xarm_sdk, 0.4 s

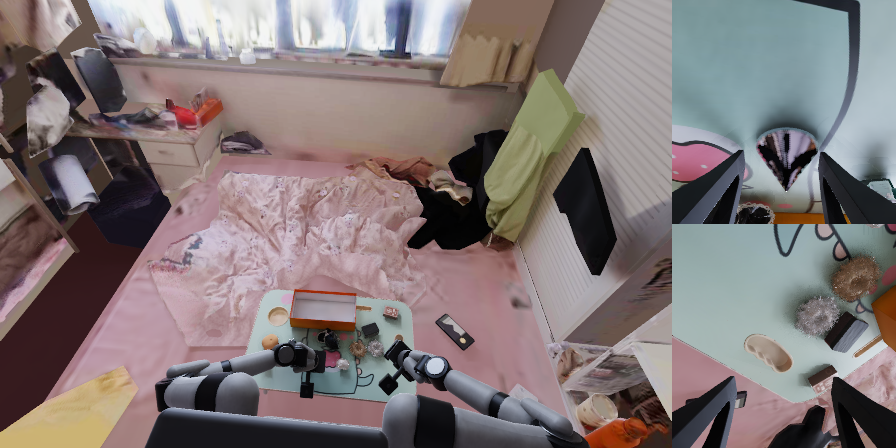R 343 -208 133, 39 16 -91, 53 77 37, 60. L 361 72 16, 32 0 -95, 0 100 0, 47. Camera -122 -30 1197, 71 4 -71, 7 -100 2
right.set_servo_cartesian([343.4, -207.7, 133.0, 158.1, 12.1, 140.5])
right.set_gripper_position(569)
left.set_servo_cartesian([361.0, 72.4, 15.8, 179.8, 18.9, -179.8])
left.set_gripper_position(443)

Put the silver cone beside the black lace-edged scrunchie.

right.set_servo_cartesian([345.5, -209.9, 134.1, 158.3, 11.4, 140.3])
right.set_gripper_position(582)
left.set_servo_cartesian([359.1, 72.1, 103.8, 180.1, 18.4, -179.8])
left.set_gripper_position(758)
